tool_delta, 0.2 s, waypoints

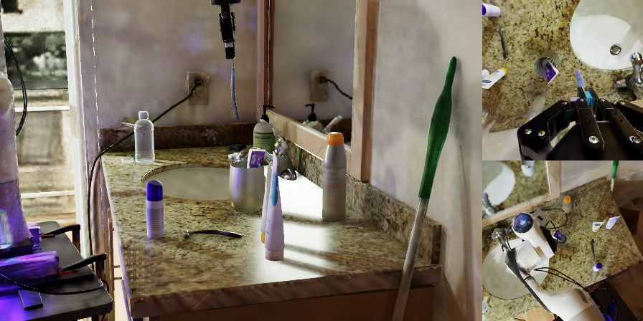R -26 88 1552, 8 99 -6, 6 6 100, 11. Camera 450, 0 22 97, 100 0 0

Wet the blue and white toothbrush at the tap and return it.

R501454502502499497489
